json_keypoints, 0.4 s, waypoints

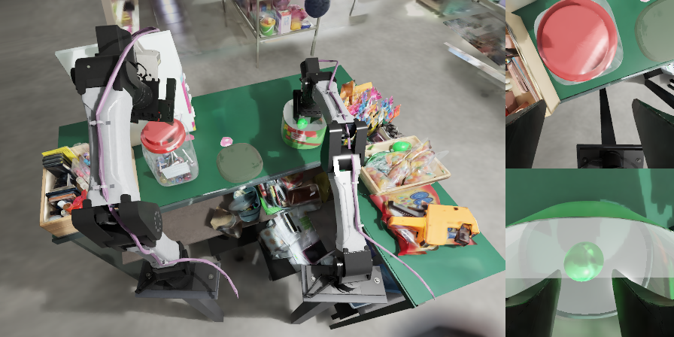R 568 -156 56, 44 0 -90, 0 -100 0, 50. L 311 279 322, 58 3 -82, -2 -100 -4, 86. Camera -169 15 834, 55 2 -84, 2 -100 -1
{"right": {"points": [514.9, -156.0, 163.9, 568.1, -120.8, 56.3, 568.3, -190.9, 56.4]}, "left": {"points": [242.2, 276.0, 419.8, 310.4, 226.1, 319.5, 312.4, 332.0, 324.2]}}

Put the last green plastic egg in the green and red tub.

{"right": {"points": [462.8, -168.9, 294.6, 525.8, -134.3, 192.6, 526.6, -203.1, 192.9]}, "left": {"points": [242.2, 276.0, 419.8, 310.4, 225.5, 319.4, 312.6, 332.4, 324.2]}}
